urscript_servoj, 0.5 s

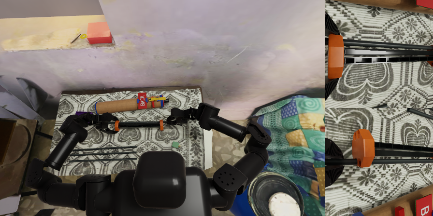R joints -58 -54 80 -111 -33 32 39, 395 -65 32, 2 63 -77, 100 -2 0, 12. L joints -16 70 -30 -104 13 12 -67, 376 279 39, -1 -55 -84, -100 2 0, 68. Camera 72 -13 1153, 35 -1 -94, -4 -100 -1
servoj([-1.0081, -0.9383, 1.3900, -1.9313, -0.5819, 0.5512, 0.6734]) # right
rq_move(224) # right
servoj([-0.2723, 1.2140, -0.5240, -1.8196, 0.2183, 0.2069, -1.1697]) # left
rq_move(70) # left

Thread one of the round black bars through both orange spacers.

servoj([-1.0113, -0.9344, 1.3898, -1.9355, -0.5788, 0.5510, 0.6730]) # right
rq_move(182) # right
servoj([-0.2723, 1.2123, -0.5243, -1.8218, 0.2198, 0.2054, -1.1697]) # left
rq_move(115) # left
